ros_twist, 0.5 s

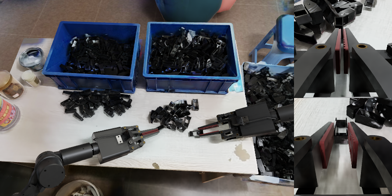R 465 52 26, -10 86 -50, 99 12 -1, 18. L 459 229 19, 40 -80 -44, -89 -45 0, 3. Camera 244 209 754, 43 6 -90, 5 -100 -5

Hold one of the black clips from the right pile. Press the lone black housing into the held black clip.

right_twist: {linear: {x: 0.000, y: 0.000, z: 0.000}, angular: {x: 0.00, y: 0.00, z: 0.00}}
right_gripper: {position: 0.000}
left_twist: {linear: {x: -0.002, y: 0.008, z: 0.023}, angular: {x: 0.08, y: 0.03, z: 0.00}}
left_gripper: {position: 0.000}
